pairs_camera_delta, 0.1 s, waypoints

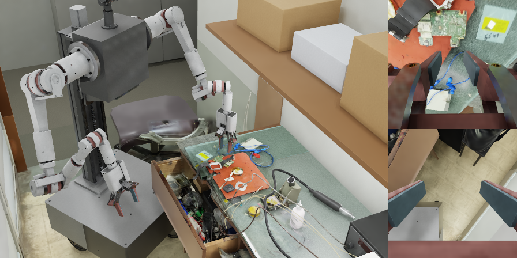R -239 298 1712, 27 87 41, -55 49 -68, 78. L 142 84 2075, 1 82 57, -78 -35 52, 36. Camera 1292, 0 -83 -56

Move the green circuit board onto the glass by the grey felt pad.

R: rotation rx=+0.0 ry=+0.0 rz=-0.1 | L: position x=-9 y=+25 z=+13 rotation rx=-0.1 ry=+0.1 rz=+0.1 grip=-1
